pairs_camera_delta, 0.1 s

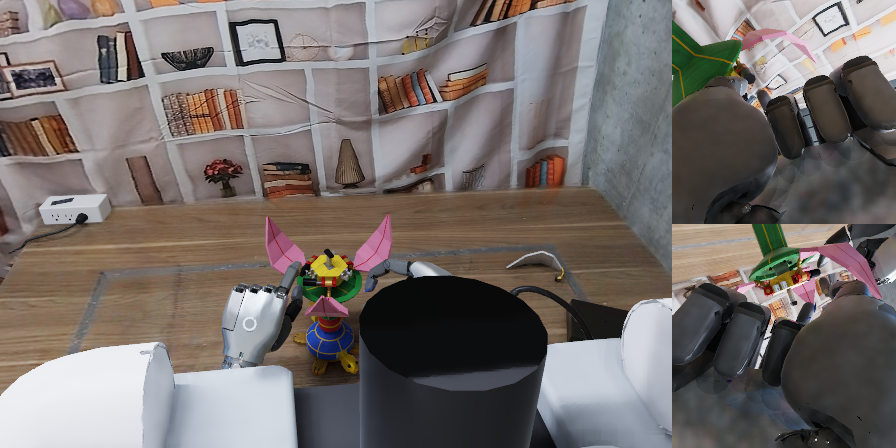R 47 111 826, -86 26 44, -9 77 -63, 22, tips -31 -156 225, -27 -183 226, -7 -148 128, 12 -151 122, 32 -151 116. L -64 94 908, 29 -39 87, -13 -92 -37, 16, tips -38 155 228, -38 178 228, -12 147 136, 10 150 133, 29 151 125. Camera 813, 0 -81 -59

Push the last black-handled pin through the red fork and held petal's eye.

R: position x=+2 y=-1 z=-1 rotation rx=+0.3 ry=+0.3 rz=+0.0 grip=+2 thumb thumb_x=+0 thumb_y=-1 thumb_z=+0 | L: position x=-3 y=-2 z=+1 rotation rx=-4.4 ry=+3.0 rz=+0.9 grip=-13 thumb thumb_x=+3 thumb_y=+6 thumb_z=-4 index index_x=+2 index_y=-7 index_z=-3 ring ring_x=+0 ring_y=+0 ring_z=+0
